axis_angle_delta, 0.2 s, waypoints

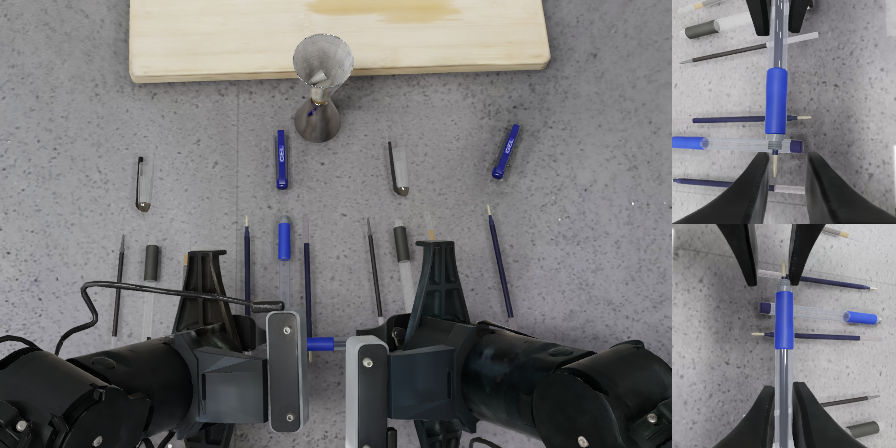R 266 -63 67, 30 48 -83, 94 2 35, 9. L 264 20 52, 29 -49 -82, -95 -2 -32, 18. Camera 154 5 718, 30 -6 -95, -2 -100 6

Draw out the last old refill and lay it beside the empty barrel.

right position: 0.0 0.0 0.0; gripper: 0.0
left position: 0.4 -0.2 0.7; rotation: -0.03 -0.95 -0.32 1.6; gripper: 1.6
